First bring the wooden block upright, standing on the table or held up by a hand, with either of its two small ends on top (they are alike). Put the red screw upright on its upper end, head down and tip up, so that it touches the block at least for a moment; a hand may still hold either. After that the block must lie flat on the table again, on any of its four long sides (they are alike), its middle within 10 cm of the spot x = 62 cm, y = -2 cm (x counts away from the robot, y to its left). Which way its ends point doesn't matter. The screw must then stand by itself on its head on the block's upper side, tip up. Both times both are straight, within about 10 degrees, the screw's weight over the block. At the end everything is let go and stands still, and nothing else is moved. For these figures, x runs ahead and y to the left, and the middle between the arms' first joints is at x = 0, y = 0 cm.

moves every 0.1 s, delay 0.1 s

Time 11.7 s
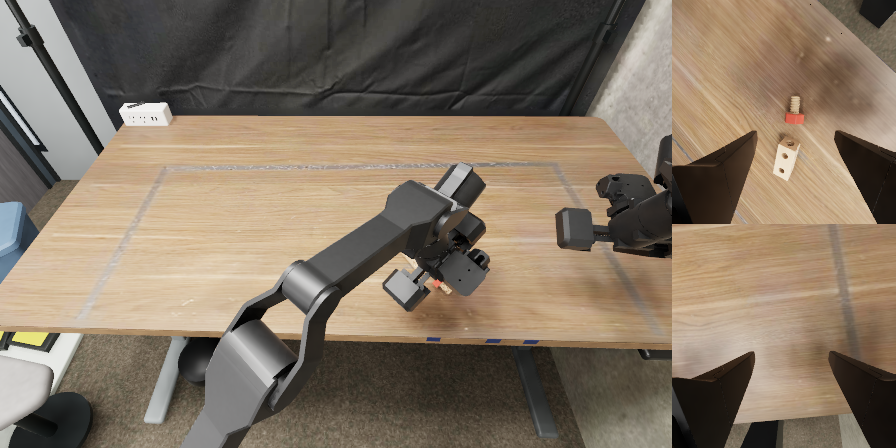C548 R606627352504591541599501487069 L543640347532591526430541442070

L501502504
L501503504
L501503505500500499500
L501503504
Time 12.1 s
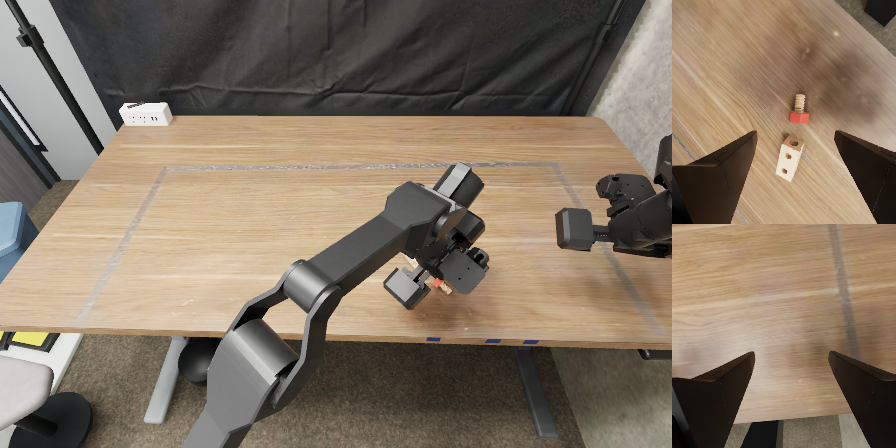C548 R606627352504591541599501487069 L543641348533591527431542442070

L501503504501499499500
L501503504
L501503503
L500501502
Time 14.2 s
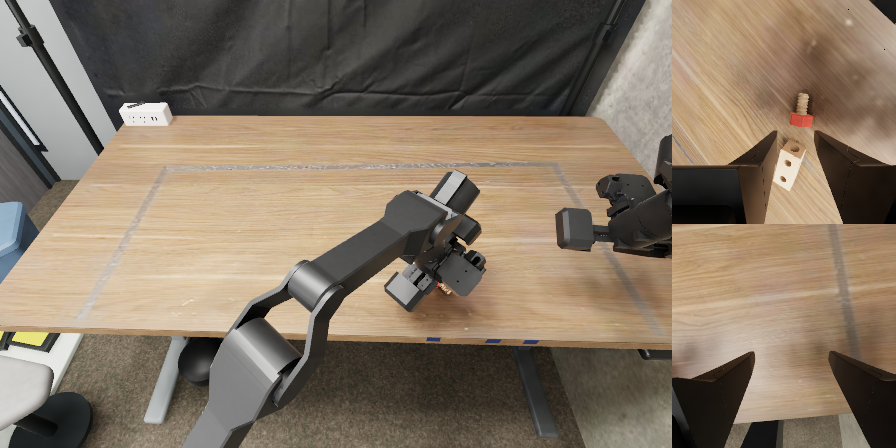C548 R606627352504591541599501487069 L544645350534590528433544440038

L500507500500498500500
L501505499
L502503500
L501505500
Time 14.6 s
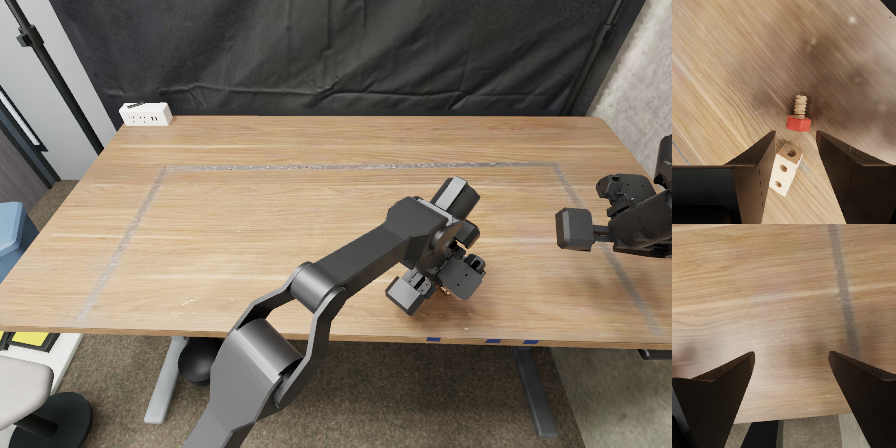C548 R606627352504591541599501487069 L545647350533590529434544439036

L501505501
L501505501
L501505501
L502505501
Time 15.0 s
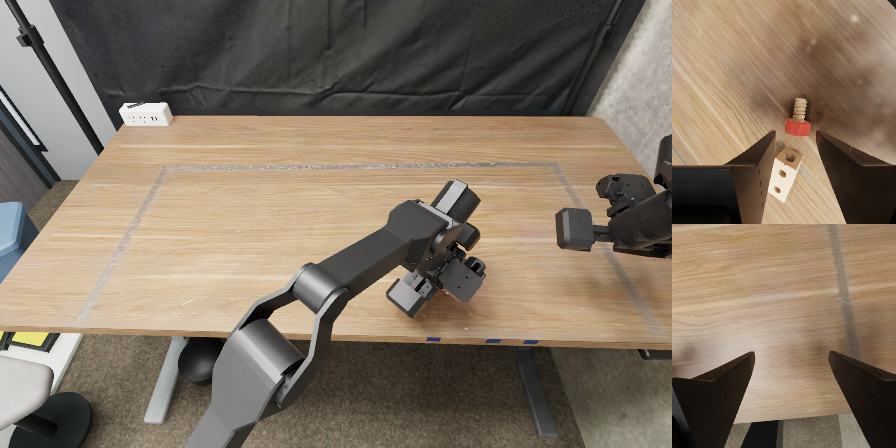C548 R606627352504591541599501487069 L545649350533590529434544439036

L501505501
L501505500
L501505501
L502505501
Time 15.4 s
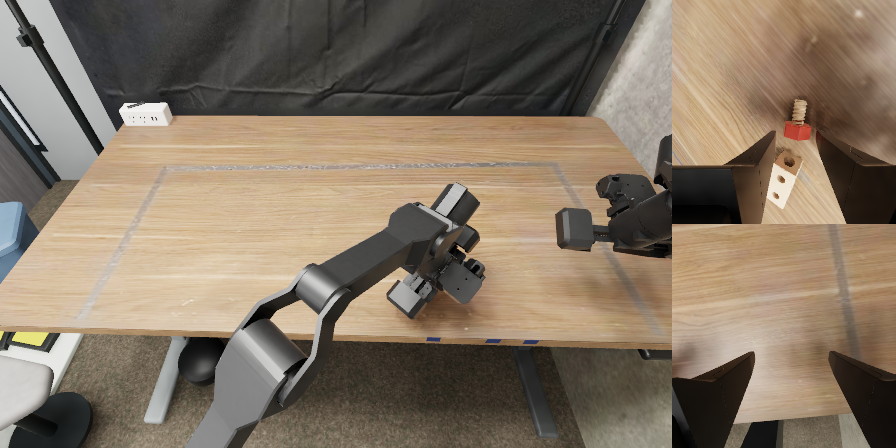C548 R606627352504591541599501487069 L545651350533590529434544439036

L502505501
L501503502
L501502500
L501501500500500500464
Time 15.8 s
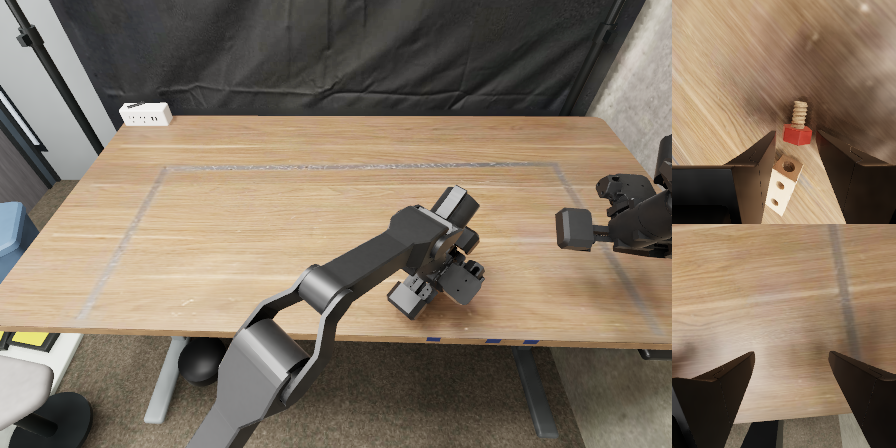C548 R606627352504591541599501487069 L546652351533590529434544439036

L501501500500500500464
L500500500501500500478
L500501500500500500480
L500502499500500500480
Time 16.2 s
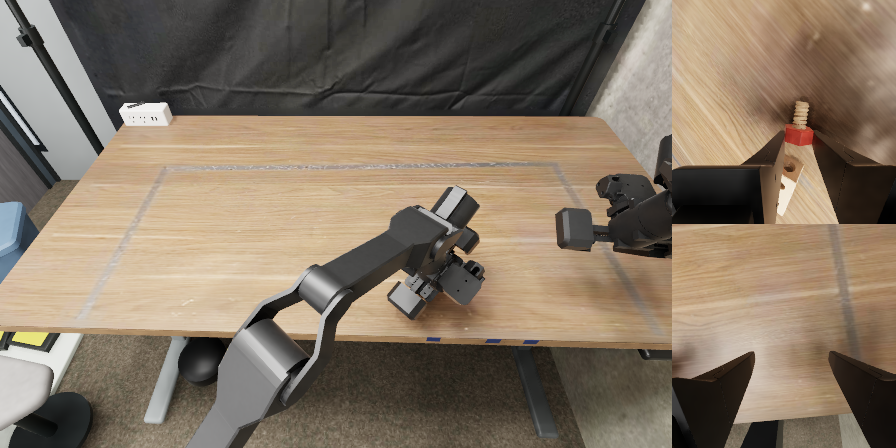C548 R606627352504591541599501487069 L546652351533590530434545439021

L500501499500500500480
hold
hold
hold
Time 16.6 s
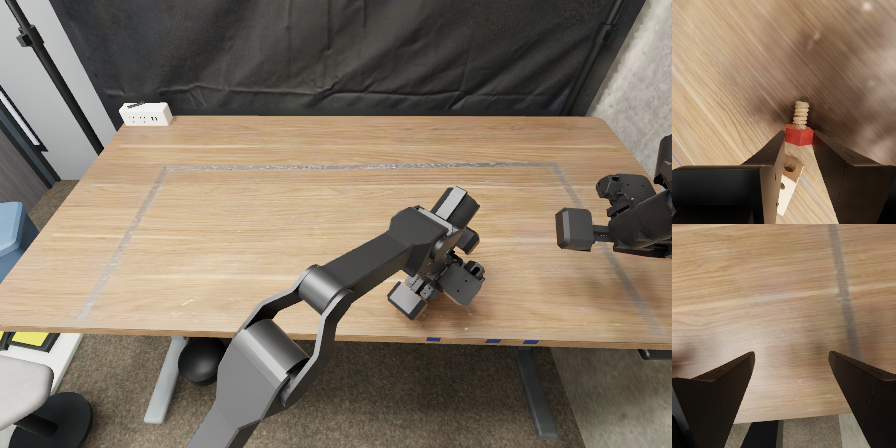C548 R606627352504591541599501487069 L546652351534589530434545439021

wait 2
L490494497500498500490
L481487495500495500490
L481489495500495500490
L485491497500496499490
L487494496500496500490
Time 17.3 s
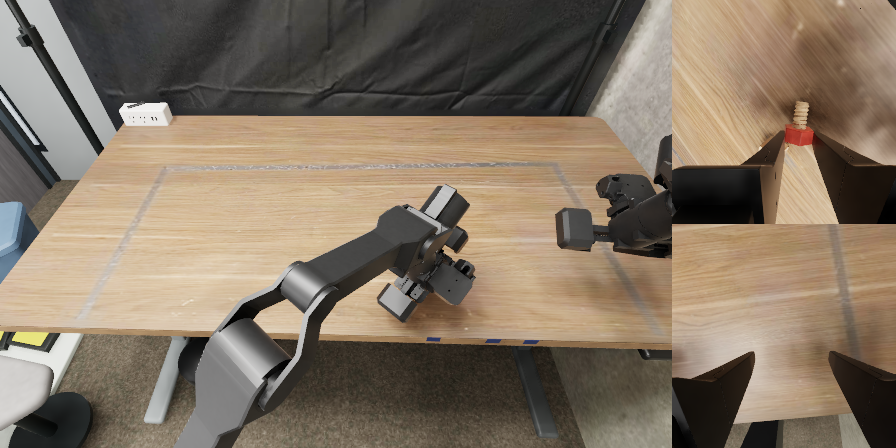C548 R606627352504591541599501487069 L539650349531590531438544435020

L487494497501496500490
L488493496501496499490
L487494496501496499490
L488495497500497499490
